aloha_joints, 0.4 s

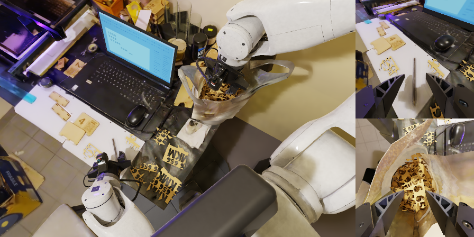R joints -103 48 85 -129 42 11 47, 284 -294 253, 0 0 -100, 97 26 0, 51. L joints 118 -103 -94 -125 42 46 -44, 348 147 64, 61 -20 -76, -31 -95 0, 61. Camera 113 7 848, 26 -19 -95, -59 -81 0
[2.059, -1.801, -1.638, -2.185, 0.727, 0.810, -0.775, 0.68, -1.798, 0.843, 1.483, -2.244, 0.731, 0.196, 0.829, 0.56]

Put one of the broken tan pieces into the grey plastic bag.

[2.059, -1.801, -1.638, -2.185, 0.727, 0.810, -0.775, 0.66, -1.832, 0.835, 1.487, -2.245, 0.721, 0.207, 0.801, 0.41]
